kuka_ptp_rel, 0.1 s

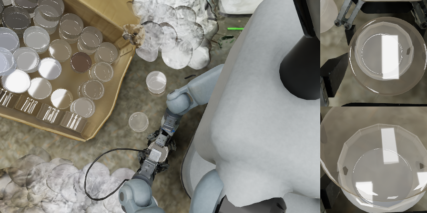R joints -71 78 -17 78 -28 -8 -38, 160 166 22, 0 71 -70, 100 0 0, 92. L joints 88 -39 -6 -104 16 7 47, 160 170 81, 0 -50 -86, -100 0 0, 92. Camera 135 190 1085, 10 -21 -97, -91 -41 0

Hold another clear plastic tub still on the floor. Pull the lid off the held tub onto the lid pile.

R: GRIP(81.6)
L: PTP_REL {A1 1.06, A2 1.25, A3 -1.10, A4 -1.13, A5 -1.02, A6 0.02, A7 0.03}
L: GRIP(82.4)
